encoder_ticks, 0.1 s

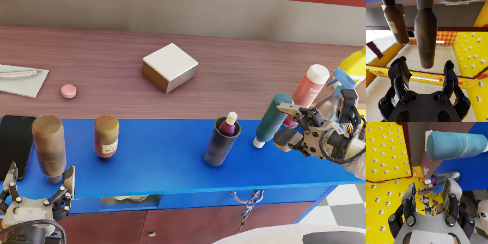R joints -92 -38 93 -133 48 38 8, 430 -181 1059, 76 55 -35, -24 -27 -93, 68. L joints 123 -96 -105 -127 -94 24 -8, 362 277 1002, 99 -15 2, 15 99 1, 87. Camera -1 198 1588, 61 -25 -75, -15 -97 19
996,1619,3110,536,2589,2485,2141,68,3451,953,856,600,977,2320,1961,87

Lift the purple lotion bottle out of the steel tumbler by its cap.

1153,1764,2978,564,2456,2444,2271,68,3451,953,856,600,977,2320,1961,88
